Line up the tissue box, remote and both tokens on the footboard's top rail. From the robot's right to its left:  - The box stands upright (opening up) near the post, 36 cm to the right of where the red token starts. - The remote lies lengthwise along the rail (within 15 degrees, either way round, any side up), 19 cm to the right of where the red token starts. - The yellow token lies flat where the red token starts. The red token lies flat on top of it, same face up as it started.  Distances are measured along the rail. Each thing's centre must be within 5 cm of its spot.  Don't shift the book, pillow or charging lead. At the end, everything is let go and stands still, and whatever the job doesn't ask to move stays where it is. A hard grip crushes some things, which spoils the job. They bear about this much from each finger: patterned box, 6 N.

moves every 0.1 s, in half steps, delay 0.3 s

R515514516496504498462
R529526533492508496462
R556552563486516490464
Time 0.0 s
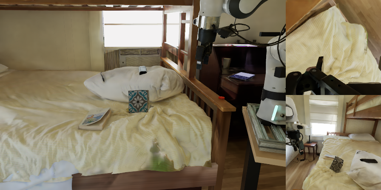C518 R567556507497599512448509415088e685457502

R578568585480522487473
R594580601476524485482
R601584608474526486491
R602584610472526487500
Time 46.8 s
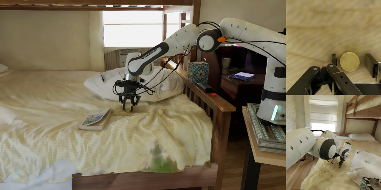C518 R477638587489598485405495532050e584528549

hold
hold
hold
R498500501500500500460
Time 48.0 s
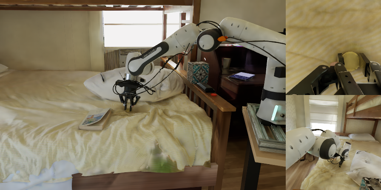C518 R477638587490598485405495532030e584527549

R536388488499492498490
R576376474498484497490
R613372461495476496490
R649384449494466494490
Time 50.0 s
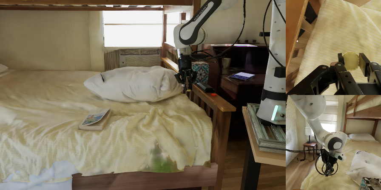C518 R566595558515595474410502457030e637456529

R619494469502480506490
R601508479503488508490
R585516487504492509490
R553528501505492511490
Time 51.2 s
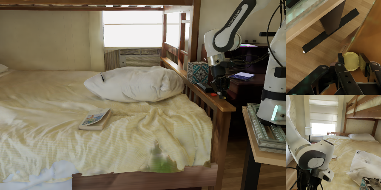C518 R608602543521595475419502441030e662452515

R470498527503496508490
R473498525502496506490
R482498517
R489500509
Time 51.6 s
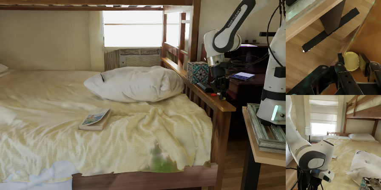C518 R607603544520595476420502440030e661452516

R495500503
hold
hold
hold
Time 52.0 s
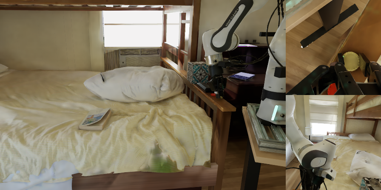C518 R604602546518595476421500439030e659452517

hold
hold
hold
hold
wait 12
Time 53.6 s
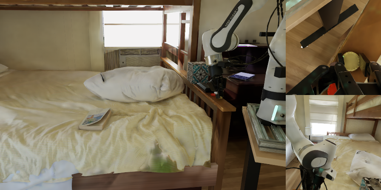C518 R604602546518595476421500439030e659452517

R500500500500500500520
R500500500500500500520
R500500500500500500520
R500500500500500500514
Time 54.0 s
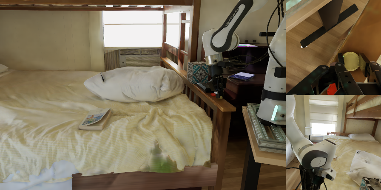C518 R604602546518595476421500439030e660452517

R496482508500500500505
R493466514
R485458543
R480456571
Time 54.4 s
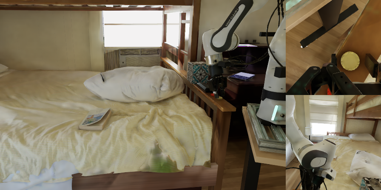C518 R604602546518596476421500439050e660452516

R483472586
R488492590497498495500
R499520568497496492500
R508544545496496491500
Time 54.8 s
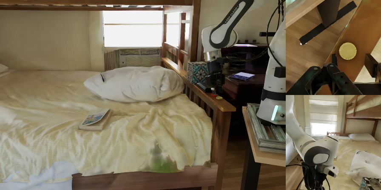C518 R601597550515596477420499440050e661452515

R510550527496496491500
R509550521497496492500
R506536520498496494500
R504524521499496496500
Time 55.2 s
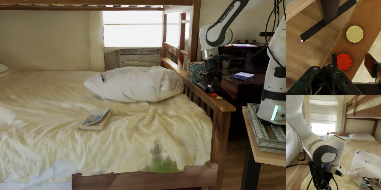C518 R600597558515596477419498441050e658452519

R500516522
R500512522
R500510522
R502510521
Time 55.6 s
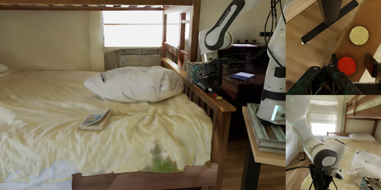C518 R601601557517595476419499441050e654452522

R503510519
R502508513
R500506507
hold
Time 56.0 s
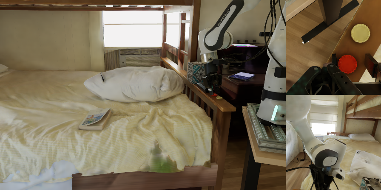C518 R601602559517595476420500440050e653452523

hold
hold
hold
R501496497
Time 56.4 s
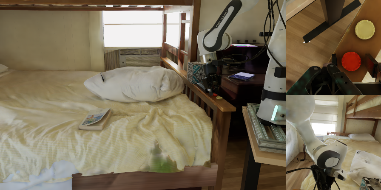C518 R601603560519595476420500439050e651453524

R501496497
R501496497
R501496497
R501496497
R501496497
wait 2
R502498496
R502500496
R504500495
R502500496
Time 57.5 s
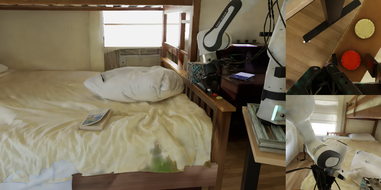C518 R601603561518595476420500439050e651453524

hold
hold
hold
hold
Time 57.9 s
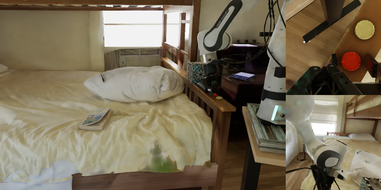C518 R601603560518595476420500439050e651453524

R500502500500500500460
R500502500500500500460
R500502500500500500460
R500502500500500500462
R501478497500500500470
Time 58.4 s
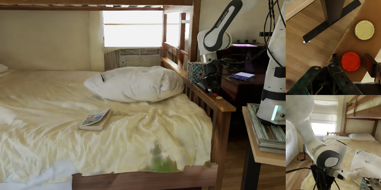C518 R601603560518595476421500439043e651453524

R501454494500500500470
R510448457500500500470
R518448423
R521476412
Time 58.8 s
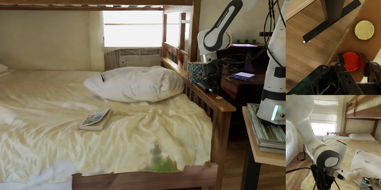C518 R601602560518595476421500439030e652453523

R521500412
R516518437
R506526462500506500490
R497522485501508502490
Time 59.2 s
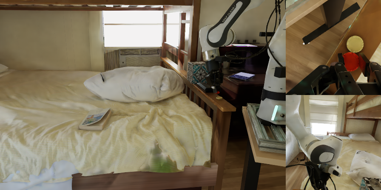C518 R603597552519595477422500437030e660452517

R491514494499508503490
R488510496498506501490
R488508496498506501490
R488508496
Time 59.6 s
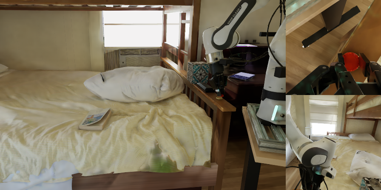C518 R606599546520595477422501437030e663452515

R488508496
R491506497
R492506498
R496502501
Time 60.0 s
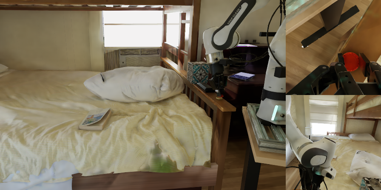C518 R605600546519595477422500438030e663452515

R494500502
R495498503
R497498502
hold
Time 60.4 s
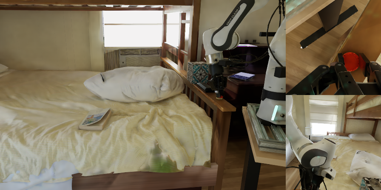C518 R605601545518595476421500439030e661452515

hold
hold
hold
R502498499500500500530
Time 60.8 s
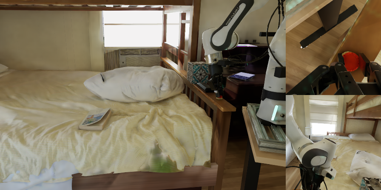C518 R604601546518595476421500439030e661452516

R502498499500500500530
R502498499500500500530
R502498499500500500523
R497472507500500500515
R492446513500500500506
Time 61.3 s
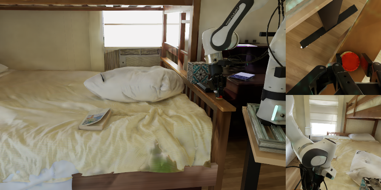C518 R604601546518595476421500439041e661452516

R473408520
R460380527
R453378527
R454390525
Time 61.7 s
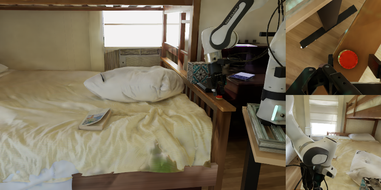C518 R602598546518595475421500439060e662452515

R467420519
R480444513
R494468509
R504484507
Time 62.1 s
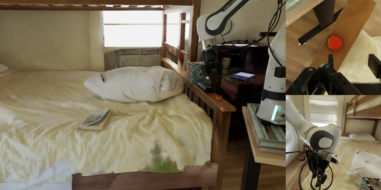C518 R594582549516595475420498440060e667452511

R509492506
R511494505
R511494505
R511494505
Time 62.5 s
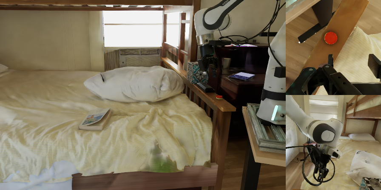C518 R591577550516596475420498440060e667453511

R509496506
R507496507
R505498504
R502498503
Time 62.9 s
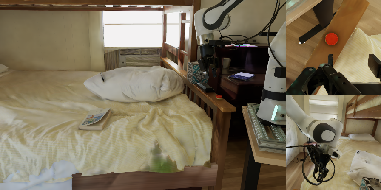C518 R591577550517595475420499440060e667453511

hold
hold
hold
hold
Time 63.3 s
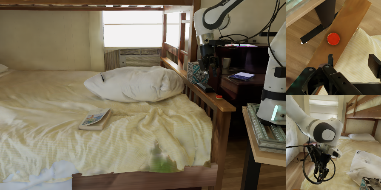C518 R592577551518595476421500439060e667453511

hold
hold
hold
hold
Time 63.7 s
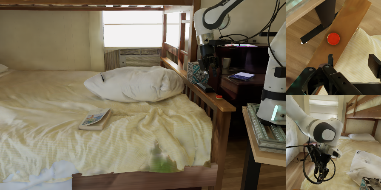C518 R592577551518595476421500439060e668453511

hold
hold
hold
hold
